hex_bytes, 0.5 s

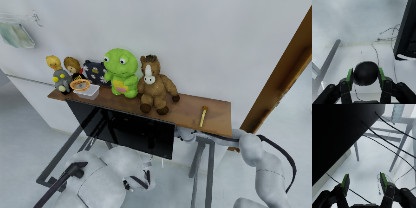R -50 1085 671, -91 39 -15, -16 1 99, 71. L -157 1113 437, 11 94 33, -95 -1 33, 57. Camera 1141, -2 71 70, 100 3 0

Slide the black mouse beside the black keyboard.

8038007FC8008008002EEA1D7787787928C9706CF1
